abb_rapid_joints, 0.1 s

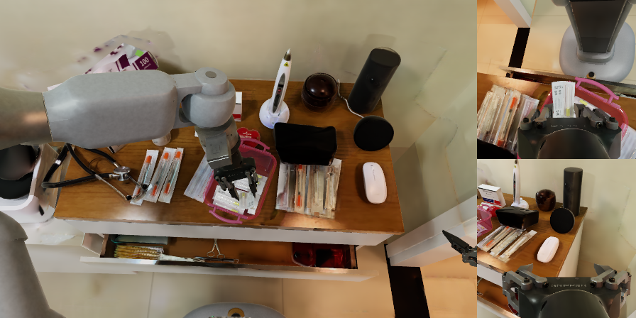R joints -144 48 110 121 55 -32 -49, 294 -463 165, 73 31 -60, 37 -93 -3, 102. L joints 138 63 -92 -97 -28 -22 62, 364 -21 87, -28 -27 -92, -19 96 -23, 35. Camera 91 -9 852, 44 1 -90, 3 -100 0
T_ROB_R: MoveAbsJ [-143.7,47.8,110.1,121.1,54.5,-32.0,-49.2], vmax, fine, tool0;
T_ROB_R: g_MoveTo 101.8;
T_ROB_L: MoveAbsJ [137.9,63.2,-91.6,-96.8,-28.3,-22.3,62.1], vmax, fine, tool0;
T_ROB_L: g_MoveTo 35.2;

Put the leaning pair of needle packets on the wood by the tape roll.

T_ROB_L: MoveAbsJ [135.8,62.7,-92.8,-95.5,-30.8,-23.4,64.6], vmax, fine, tool0;
T_ROB_L: g_MoveTo 30.1;
